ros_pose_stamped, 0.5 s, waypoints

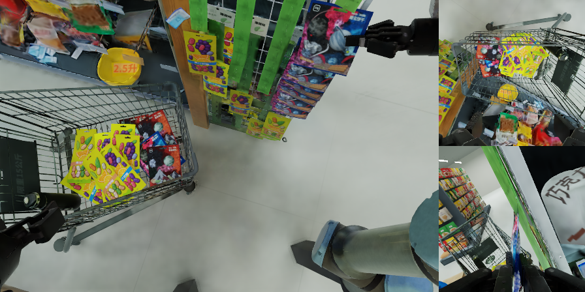R 550 -351 1099, 45 84 -30, 71 -53 -46, 10. L 371 362 1172, 49 -2 -87, 0 100 -2, 88. Camera 253 59 1717, 24 -8 -97, -31 -95 0
right_pose: {position: {x: 0.5497, y: -0.3511, z: 1.0987}, orientation: {x: -0.771, y: -0.231, z: -0.416, w: 0.424}}
right_gripper: {position: 0.0104}
left_pose: {position: {x: 0.3708, y: 0.3620, z: 1.1725}, orientation: {x: -0.002, y: 0.967, z: -0.009, w: 0.253}}
left_gripper: {position: 0.0876}

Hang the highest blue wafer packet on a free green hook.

right_pose: {position: {x: 0.5468, y: -0.3488, z: 1.0982}, orientation: {x: -0.771, y: -0.230, z: -0.417, w: 0.423}}
right_gripper: {position: 0.0098}
